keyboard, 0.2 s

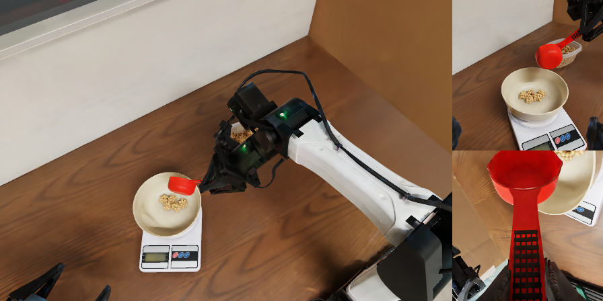R -34 556 219, -68 67 -30, 70 71 -3, 20. L -241 530 39, 37 24 90, 93 0 -38, 88. Camera 792, 0 88 48, 100 0 0

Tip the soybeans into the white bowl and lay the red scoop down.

R> d23 f9 w4 i8 q3 j1 x20
